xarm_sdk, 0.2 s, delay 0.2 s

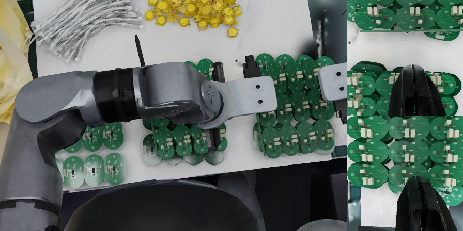R 217 -252 52, -4 42 -91, 100 10 0, 0. L 202 -101 55, 3 -41 -91, -100 -8 0, 0. Camera 100 -2 726, 15 -1 -99, -6 -100 0
right.set_servo_cartesian([216.6, -252.1, 52.2, 179.8, -24.9, 95.6])
right.set_gripper_position(0)
left.set_servo_cartesian([201.6, -100.5, 54.5, 179.8, -24.4, -85.1])
left.set_gripper_position(0)

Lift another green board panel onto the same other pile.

right.set_servo_cartesian([214.1, -263.9, 50.9, 180.4, -24.8, 94.5])
left.set_servo_cartesian([199.4, -111.2, 53.3, 179.7, -24.6, -85.4])
